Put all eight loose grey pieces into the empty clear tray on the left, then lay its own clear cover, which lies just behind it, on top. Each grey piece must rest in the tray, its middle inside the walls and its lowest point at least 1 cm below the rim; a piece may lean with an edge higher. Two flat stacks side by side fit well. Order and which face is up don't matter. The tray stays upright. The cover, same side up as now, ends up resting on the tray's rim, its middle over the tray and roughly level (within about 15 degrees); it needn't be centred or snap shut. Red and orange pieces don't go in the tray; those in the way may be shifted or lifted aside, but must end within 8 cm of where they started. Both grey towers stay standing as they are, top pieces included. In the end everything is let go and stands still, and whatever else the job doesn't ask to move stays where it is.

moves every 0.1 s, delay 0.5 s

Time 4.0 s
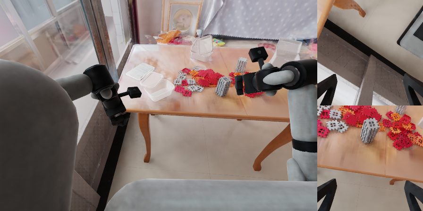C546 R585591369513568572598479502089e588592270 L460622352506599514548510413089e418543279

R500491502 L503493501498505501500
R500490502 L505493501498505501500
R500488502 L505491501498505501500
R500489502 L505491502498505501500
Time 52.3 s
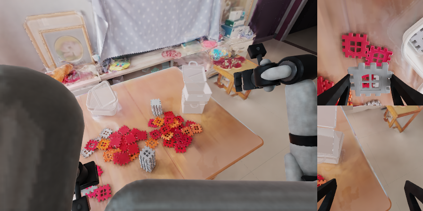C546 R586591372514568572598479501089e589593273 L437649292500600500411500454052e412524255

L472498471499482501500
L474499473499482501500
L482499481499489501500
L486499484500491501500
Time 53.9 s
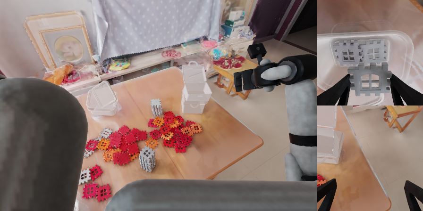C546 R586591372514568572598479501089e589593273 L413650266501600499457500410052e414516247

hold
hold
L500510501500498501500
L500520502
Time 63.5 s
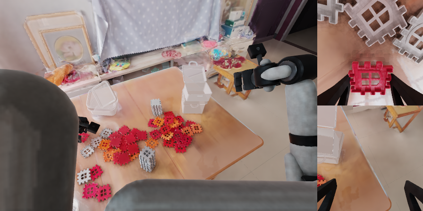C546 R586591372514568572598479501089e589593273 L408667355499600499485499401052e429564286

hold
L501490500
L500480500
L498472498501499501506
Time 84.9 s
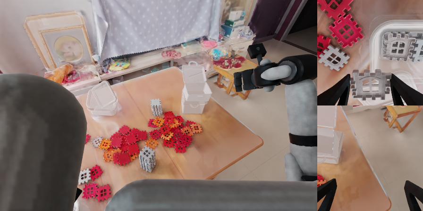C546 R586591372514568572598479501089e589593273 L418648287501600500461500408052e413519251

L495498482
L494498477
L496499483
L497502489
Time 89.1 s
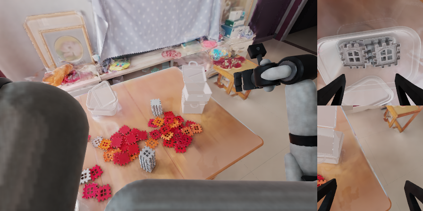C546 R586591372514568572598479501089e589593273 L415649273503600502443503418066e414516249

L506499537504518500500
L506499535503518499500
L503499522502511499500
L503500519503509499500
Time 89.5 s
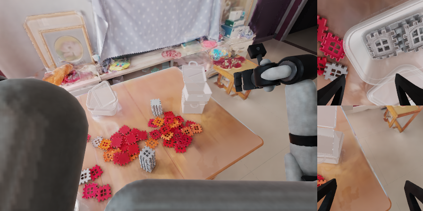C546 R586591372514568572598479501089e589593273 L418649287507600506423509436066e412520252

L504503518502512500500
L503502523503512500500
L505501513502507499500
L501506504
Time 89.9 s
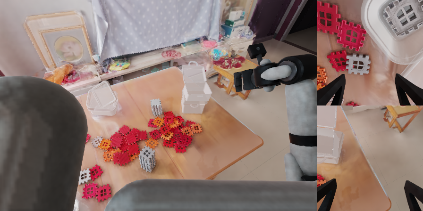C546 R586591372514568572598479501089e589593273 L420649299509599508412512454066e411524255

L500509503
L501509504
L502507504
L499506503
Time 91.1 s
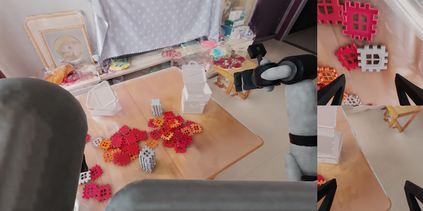C546 R586591372514568572598479501089e589593273 L424656309513599510406515469066e411534260

L497499500
hold
hold
L499511500499500501500
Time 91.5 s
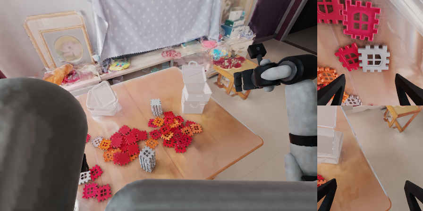C546 R586591372514568572598479501089e589593273 L423656309512599510406515469066e411535261

L499523500498499502500
L504527500
L508523499
L505516501
L503511502
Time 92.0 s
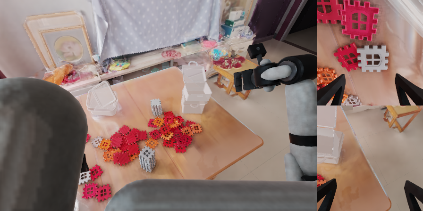C546 R586591372514568572598479501089e589593273 L422657310510599510406513469066e411537261

L503505502501500499479
L502501501500500499479
L501499501500500499490
L502499502501500499494
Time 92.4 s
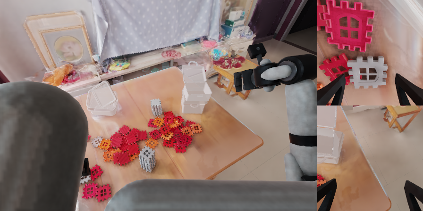C546 R586591372514568572598479501089e589593273 L422666309509599507406511469066e412543263

L503499502501500499494
L503500500500500499494
L502492500500500499504
L502484501
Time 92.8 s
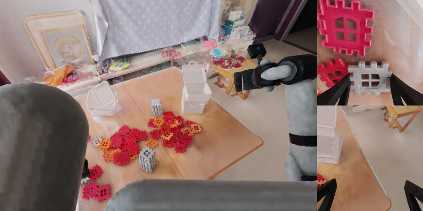C546 R586591372514568572598479501089e589593273 L422668309509599508406511468052e412545264

L500472500
L496464499
L494469492499493502500
L493476487498487502500
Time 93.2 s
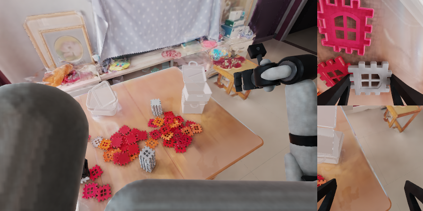C546 R586591372514568572598479501089e589593273 L423668310510599508406512469052e412543263

L493482480497483501500
L492484478497482502500
L491486478497482502500
L492488478497482502500
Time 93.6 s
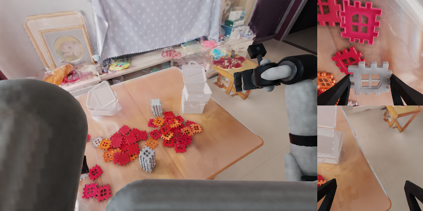C546 R586591372514568572598479501089e589593273 L424656309511599508407513465052e411535261

L491492476497481503500
L493494475497481502500
L493495474497481502500
L492496474497482503500
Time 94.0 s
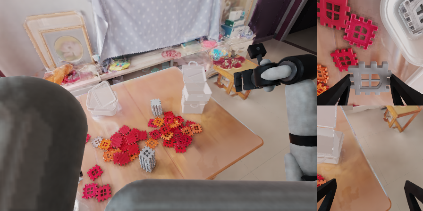C546 R586591372514568572598479501089e589593273 L422651300509599506418510443052e411526256

L495498483498489502500
L496498486498491501500
L497499485498489501500
L497499482497489501500
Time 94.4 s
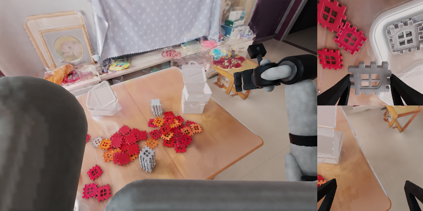C546 R586591372514568572598479501089e589593273 L420649291505600504437506423052e412521252

L498499487498492501500
L498501492499495501500
L499504492499497501500
L500506492498497500500
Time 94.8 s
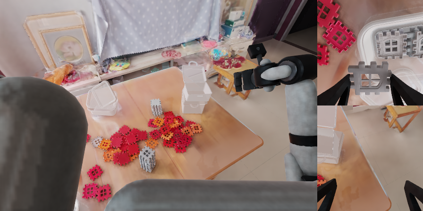C546 R586591372514568572598479501089e589593273 L418648285502600502450503414052e413518250

L500506492499496500500
L500507494499497500500
L499505494
L499503496
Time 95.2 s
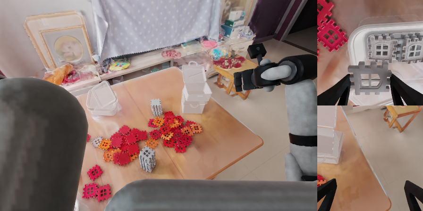C546 R586591372514568572598479501089e589593273 L417649282501600501456501410052e413518250

L500501498
hold
hold
hold
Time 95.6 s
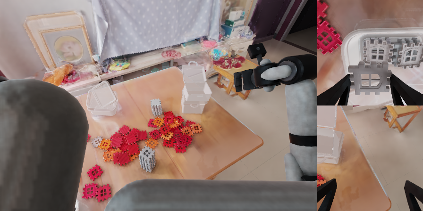C546 R586591372514568572598479501089e589593273 L418651280501600500459500409052e413519250

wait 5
L499509500500497500500
L498519500500496500500
L501521500
L502517503
L501512504
L500509503
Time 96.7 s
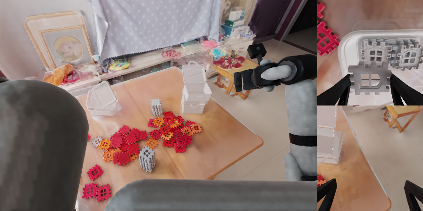C546 R586591372514568572598479501089e589593273 L417653279501600499462500408052e412521251

L500504503501500500514
L500501503501500500507
L499499503
L499498503
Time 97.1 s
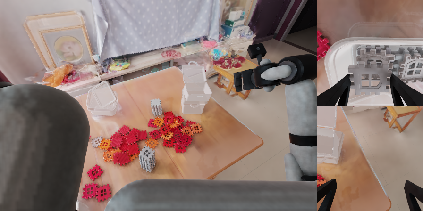C546 R586591372514568572598479501089e589593273 L417661278501600499463499407052e411527253

L499498504
L499498504
L499499503
L500488501
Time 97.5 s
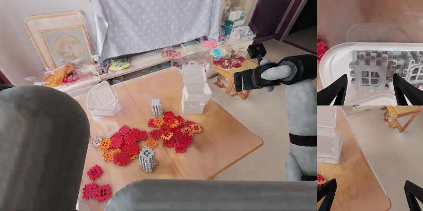C546 R586591372514568572598479501089e589593273 L417662278501600499463499407060e411529254

L500478500
L499466507500501501500
L499462513499503501500
L501474526500506500508
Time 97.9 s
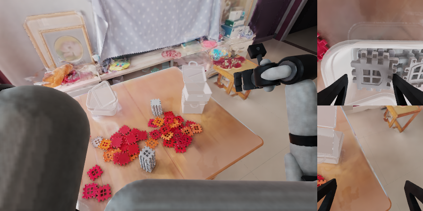C546 R586591372514568572598479501089e589593273 L417662279501600499463500407060e411527253

L501489534500508500508
L504497537500509500505
L507499535500509500500
L506499535500509500500
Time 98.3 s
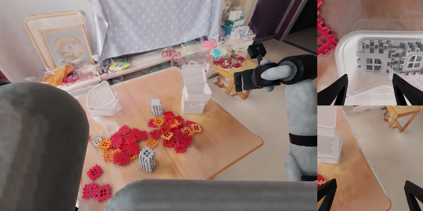C546 R586591372514568572598479501089e589593273 L417654281501600499462500407060e412523252

L504499537500509500500
L504500537500509500500
L506501536500508500500
L507501535500508500500
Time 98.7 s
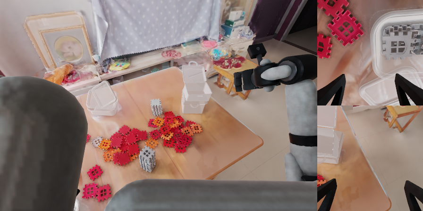C546 R586591372514568572598479501089e589593273 L419649295501600499452500412066e412522253

L506500536500509500500
L505500536500509500500
L505500536500509500500
L507501536500509500500
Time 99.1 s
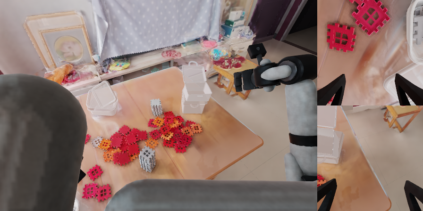C546 R586591372514568572598479501089e589593273 L420649310500600499443500418066e411528259

L506501537500509500500
L507500536500509500500
L507500536500508500500
L506500522500505500500
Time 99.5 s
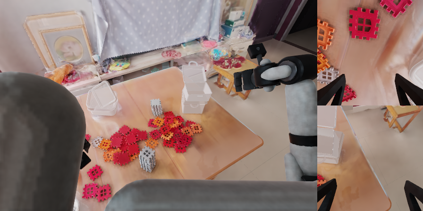C546 R586591372514568572598479501089e589593273 L421650323501600499434500425066e412535264

L505500519500505500500
L503500518499507501500
L502499524500505501500
L505498516501504500500
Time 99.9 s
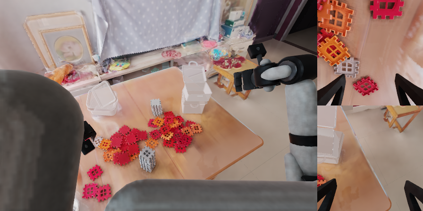C546 R586591372514568572598479501089e589593273 L423651339501600499425500434066e415545272

L503503509
L501507506499502500500
L501507507
L505506505500502499500
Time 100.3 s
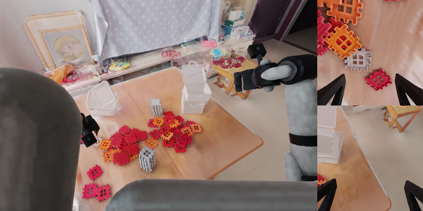C546 R586591372514568572598479501089e589593273 L423651346500600499422500438066e418550277

L504506504
L501506503500502500500
L502507503
L503505503
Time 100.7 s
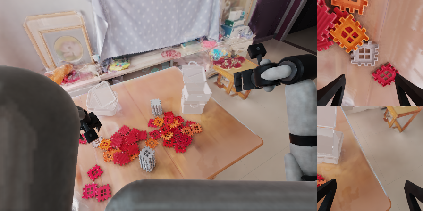C546 R586591372514568572598479501089e589593273 L424653351500600499420499440066e422554281

L502503501
hold
hold
hold
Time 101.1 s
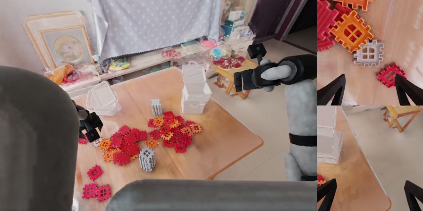C546 R586591372514568572598479501089e589593273 L424655353500600500419500441066e424556284

L500510498
L500520498
L503524496
L505523496
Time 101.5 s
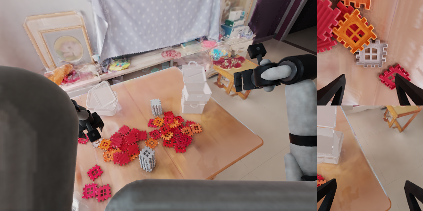C546 R586591372514568572598479501089e589593273 L425656353500600500419500442066e426559285

L504516500
L503512500
L503509500
L503507500
L502504499500500500479
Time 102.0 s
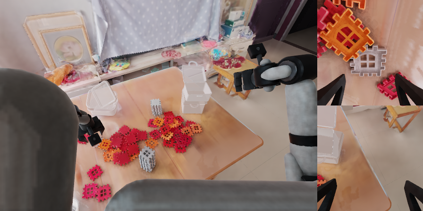C546 R586591372514568572598479501089e589593273 L424664353500600500419500442066e429563286

L502501500500500500479
L500500499499500500490
L500500499499500500494
L500499500500500501494
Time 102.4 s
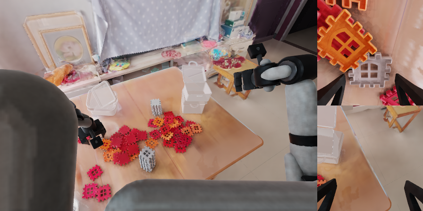C546 R586591372514568572598479501089e589593273 L424669353500600500419500442066e432566288

L500499500500500501494
L496498500500501500504
L490497500
L490491502
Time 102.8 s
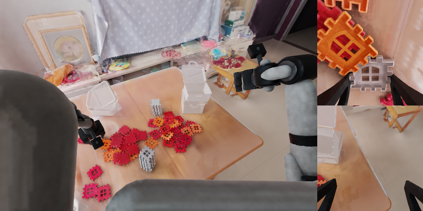C546 R586591372514568572598479501089e589593273 L425669353501600500419500441052e432566289

L493487502
L496479503
L494474502
L492464503
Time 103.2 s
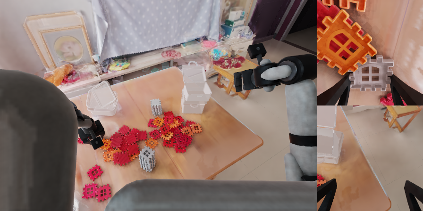C546 R586591372514568572598479501089e589593273 L423669352500600500418500442052e432566289

L492456503
L491469504
L491486504
L495498500
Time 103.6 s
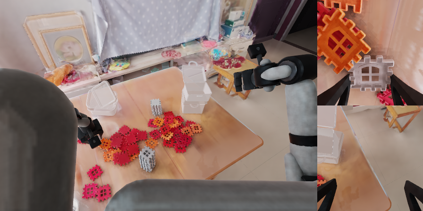C546 R586591372514568572598479501089e589593273 L424664352502600498418501443052e429562287

L498500498
L498500498
L498500499
hold
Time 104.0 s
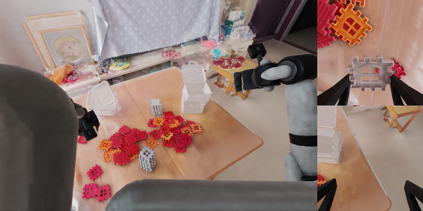C546 R586591372514568572598479501089e589593273 L422652354502600500418502443052e424555284

hold
hold
L498491489500498500500
L497483479500496500500
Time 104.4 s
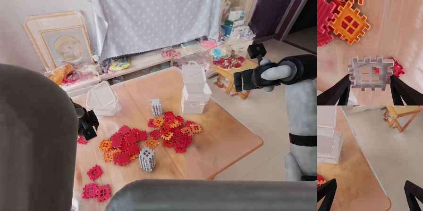C546 R586591372514568572598479501089e589593273 L422653353501600500418501442052e423554284

L491486469500495501500
L485493466500493502500
L489497463499493501500
L493499464500494500500
L493497466501494499500
L492497465500494500500
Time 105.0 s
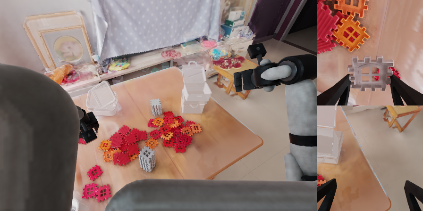C546 R586591372514568572598479501089e589593273 L422649346501600500421501439052e419549278

L493498464500494500500
L495498465500494499500
L494497465500494500500
L493497466500493500500
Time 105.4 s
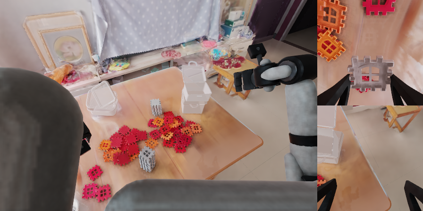C546 R586591372514568572598479501089e589593273 L419649332501600500427500432052e414540269

L495497466500493499500
L494498465500494500500
L495498465501494500500
L495498466501494500500
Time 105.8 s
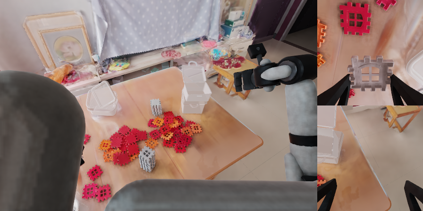C546 R586591372514568572598479501089e589593273 L416649317500600499433499426052e412532262

L495498466500494500500
L495497466500494499500
L496497466500494499500
L495498466500494500500
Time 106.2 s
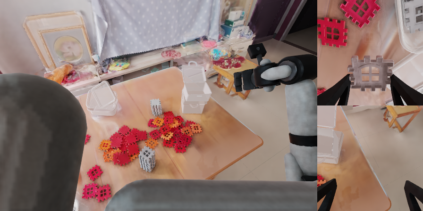C546 R586591372514568572598479501089e589593273 L414649303500600499440499420052e411525256

L496498466501494500500
L496498467501494500500
L497498480500496500500
L498498485501497499500
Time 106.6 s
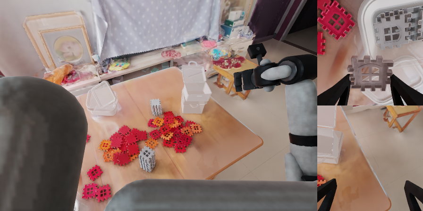C546 R586591372514568572598479501089e589593273 L412649290500600499447499416052e412520252

L499498485502497499500
L498498478500496500500
L499498485
L501501493501498499500
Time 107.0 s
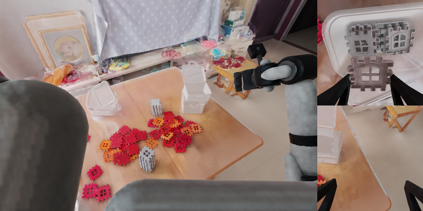C546 R586591372514568572598479501089e589593273 L409648275500600498454498411052e413516249

L501504494
L501505493
L499505494500498500500
L500505495
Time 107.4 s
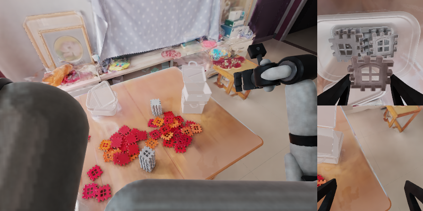C546 R586591372514568572598479501089e589593273 L408648269500600499458499409052e414515248

L502505494
L501505494
L501503498
hold
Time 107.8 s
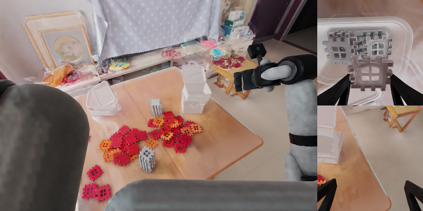C546 R586591372514568572598479501089e589593273 L408650267500600499460499408052e414516248

hold
hold
hold
hold
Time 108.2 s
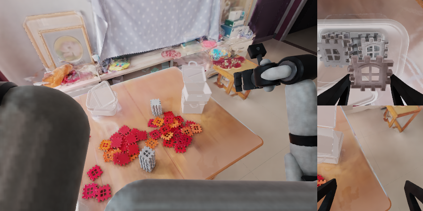C546 R586591372514568572598479501089e589593273 L408651264500600499461499408052e413517249

hold
hold
hold
L500511499
L502522499
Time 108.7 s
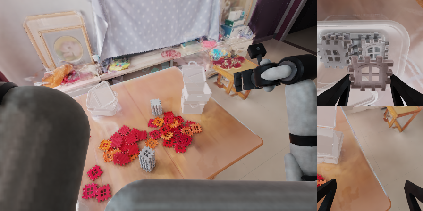C546 R586591372514568572598479501089e589593273 L408651265501600499461500408052e413518249

L505523499
L505517503
L500507503501500500514
L499501502500500500507
L499499502
L499499502
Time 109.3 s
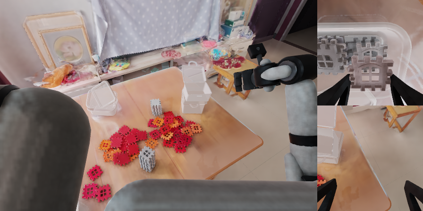C546 R586591372514568572598479501089e589593273 L408657263500600499460499408052e412522250

L499499502
L499499502
L500499502
L499490501
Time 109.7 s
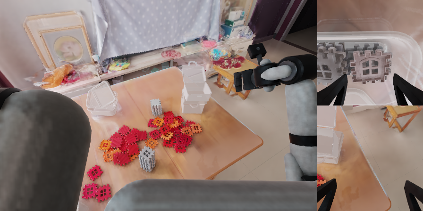C546 R586591372514568572598479501089e589593273 L409660264501600499460500408061e412525252

L500482500
L499467500
L498458499
L497471500
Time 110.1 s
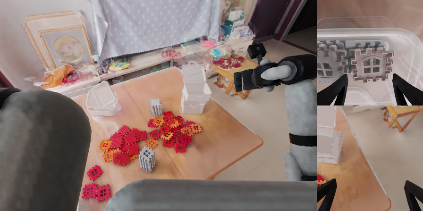C546 R586591372514568572598479501089e589593273 L409660265500600500460500408060e412524251

L496489500
L502499499
L502499498
L502499498
